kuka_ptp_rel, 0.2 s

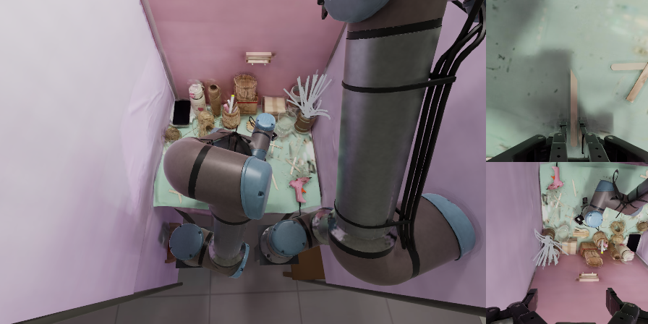R joints -73 -79 -46 -118 82 16, 384 -233 724, 48 0 -88, 1 100 1, 88. L joints -110 -107 -123 -41 90 59, 402 -115 17, 0 0 -100, 98 20 0, 18. Camera -91 3 999, 44 -4 -90, -3 -100 2

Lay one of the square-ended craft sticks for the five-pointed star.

L: PTP_REL {A1 0.96, A2 1.52, A3 0.97, A4 -2.24, A5 0.13, A6 4.40}
L: GRIP(17.5)
